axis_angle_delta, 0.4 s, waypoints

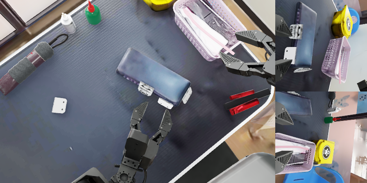R 297 -301 179, 78 21 -59, 28 -96 3, 61. L 276 -66 52, 49 -69 -54, -82 -58 0, 53. Camera 203 43 960, 16 -10 -98, -55 -83 0

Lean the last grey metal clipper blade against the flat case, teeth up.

right position: 0.0 0.0 0.0; gripper: 6.2
left position: 2.8 5.4 2.6; rotation: 0.24 0.27 0.93 25.7; gripper: 6.0
